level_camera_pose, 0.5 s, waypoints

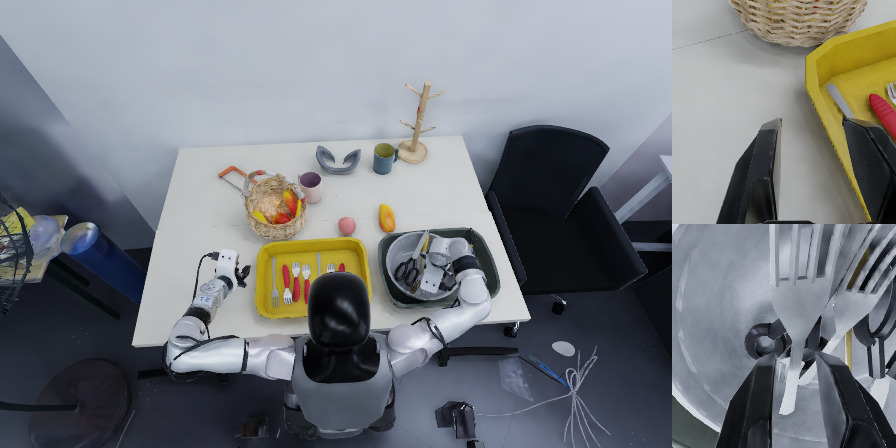R 296 989 483, 12 99 11, -91 6 42, 19. L -272 950 487, 21 57 79, 97 -1 -25, 32. Camera 1071, 0 83 55, 100 0 0
R574747371512599511409506542019 L432738372521557579597499475032

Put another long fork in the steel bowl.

R575749370513599509410508543000 L432738372521557579597498476032
